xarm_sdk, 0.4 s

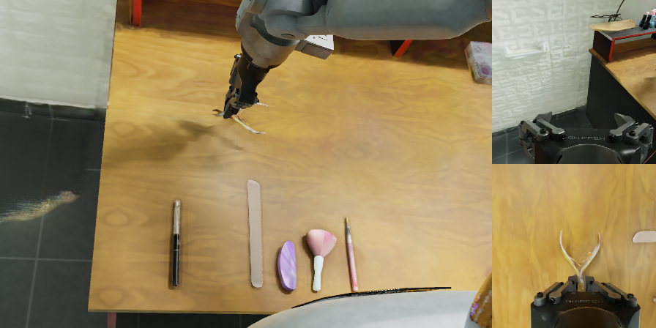R 510 -8 54, 1 10 -99, -99 13 0, 11. L 298 588 283, 72 -39 -57, -47 -88 1, 102. Camera 5 197 849, 44 -25 -86, -11 -97 22
right.set_servo_cartesian([510.0, -8.4, 54.1, 180.0, 5.9, -97.4])
right.set_gripper_position(94)
left.set_servo_cartesian([297.6, 588.1, 283.1, 178.5, -55.3, -26.7])
left.set_gripper_position(850)

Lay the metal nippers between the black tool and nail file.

right.set_servo_cartesian([469.7, -1.8, 54.4, 179.6, 5.8, -113.3])
right.set_gripper_position(0)
